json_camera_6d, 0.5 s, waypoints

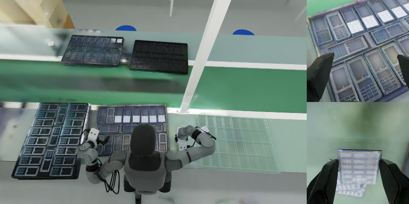R 183 263 1149, 4 49 87, -100 -1 5, 46. L -310 198 1033, 33 -34 88, 91 36 -20, 82. Camera 1167, 2 -50 -87
{"right": {"position": [0.183, 0.263, 1.149], "rotation": [-0.034, 0.869, -0.493, -0.999, -0.008, 0.054], "gripper": 0.046}, "left": {"position": [-0.310, 0.198, 1.033], "rotation": [0.253, -0.865, -0.433, 0.910, 0.364, -0.197], "gripper": 0.082}}

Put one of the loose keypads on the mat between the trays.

{"right": {"position": [0.179, 0.264, 1.148], "rotation": [-0.034, 0.863, -0.503, -0.999, -0.015, 0.041], "gripper": 0.035}, "left": {"position": [-0.310, 0.198, 1.033], "rotation": [0.254, -0.865, -0.433, 0.910, 0.365, -0.196], "gripper": 0.082}}
